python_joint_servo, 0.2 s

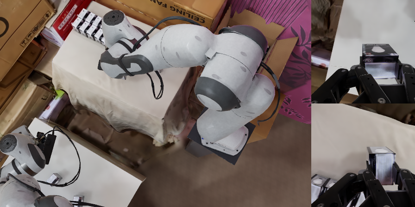R joints -24 1 22 -142 14 138 58, 455 -296 136, -6 16 -98, 94 35 0, 32. L joints 1 52 -12 -101 16 151 -39, 621 171 -87, -2 -2 -100, -31 95 -1, 45. Camera 124 -16 1362, 11 -18 -98, -86 -51 0
right.servo_j([-0.422, 0.023, 0.388, -2.472, 0.236, 2.409, 1.011])
right.gripper.move(0.032)
left.servo_j([0.010, 0.915, -0.210, -1.756, 0.286, 2.628, -0.678])
left.gripper.move(0.045)

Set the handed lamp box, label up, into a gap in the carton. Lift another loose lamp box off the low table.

right.servo_j([-0.423, 0.015, 0.388, -2.474, 0.242, 2.403, 1.006])
left.servo_j([0.013, 0.911, -0.214, -1.759, 0.287, 2.624, -0.678])
left.gripper.move(0.044)
